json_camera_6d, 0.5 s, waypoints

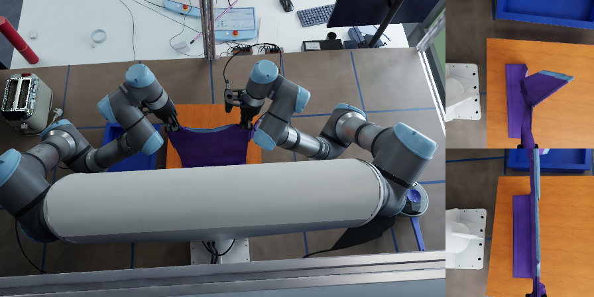R 75 -87 1291, -17 47 87, -5 -88 47, 12. L -170 -80 1278, 25 44 86, -5 -88 47, 11. Camera 1624, -1 -36 -93
{"right": {"position": [0.075, -0.087, 1.291], "rotation": [-0.984, -0.037, -0.174, -0.050, -0.882, 0.469], "gripper": 0.012}, "left": {"position": [-0.170, -0.080, 1.278], "rotation": [-0.966, 0.161, 0.203, -0.049, -0.883, 0.467], "gripper": 0.011}}

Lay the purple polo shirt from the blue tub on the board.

{"right": {"position": [0.077, -0.164, 1.487], "rotation": [-0.972, -0.036, -0.232, -0.053, -0.930, 0.365], "gripper": 0.000}, "left": {"position": [-0.171, -0.154, 1.474], "rotation": [-0.934, 0.174, 0.311, -0.053, -0.930, 0.364], "gripper": 0.000}}
